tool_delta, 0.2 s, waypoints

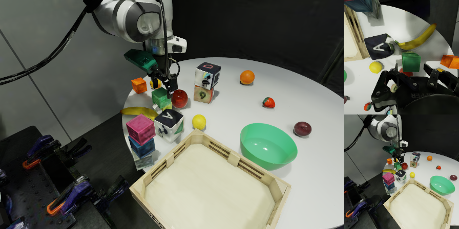R -44 374 550, 0 100 0, -64 0 77, 88. Camera 474, -1 66 75, 100 2 0

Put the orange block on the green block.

R500541460500500502501
